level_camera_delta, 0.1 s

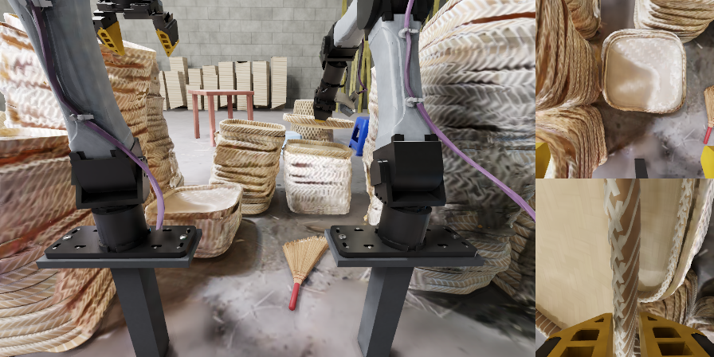R 174 106 830, -9 86 50, -14 49 -86, 12. L -264 -67 577, -1 89 46, 100 1 0, 93. Camera 485, 0 37 93, 100 -1 0

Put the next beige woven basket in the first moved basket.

R526509488500497499488 L500500500500500500501
